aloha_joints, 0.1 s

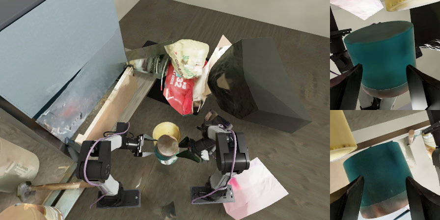R joints -1 99 43 -50 -49 97, 210 -82 445, -17 75 -64, -93 9 36, 59. L joints -4 97 38 -21 57 -84, 235 52 455, 3 -84 -54, 96 -12 24, 62. Camera -100 -9 1383, 52 -1 -86, -4 -100 -2
[-0.068, 1.694, 0.657, -0.373, 0.991, -1.471, 0.71, -0.012, 1.723, 0.749, -0.872, -0.850, 1.699, 0.68]

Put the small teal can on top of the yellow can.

[-0.105, 1.769, 0.827, -0.431, 0.992, -1.525, 0.70, 0.012, 1.816, 0.932, -0.963, -0.939, 1.639, 0.67]
